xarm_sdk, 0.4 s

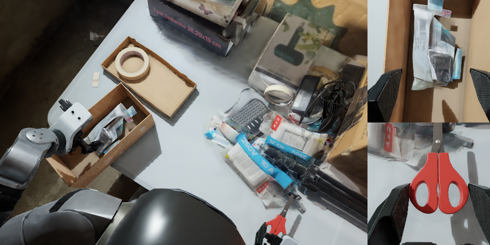R 132 -215 53, 74 -1 -67, -3 -100 -1, 57. L 110 305 108, 46 -8 -88, -20 -98 -2, 71. Camera 95 25 734, 24 14 -96, 50 -87 0
right.set_servo_cartesian([132.0, -214.9, 53.0, -179.2, -48.0, -2.1])
right.set_gripper_position(593)
left.set_servo_cartesian([109.8, 304.9, 107.8, -178.5, -27.8, -12.5])
left.set_gripper_position(736)

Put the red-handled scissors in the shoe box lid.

right.set_servo_cartesian([131.8, -214.1, 52.9, -178.9, -48.0, -2.4])
right.set_gripper_position(172)
left.set_servo_cartesian([109.5, 303.3, 132.7, -179.4, -27.6, -12.0])
left.set_gripper_position(742)
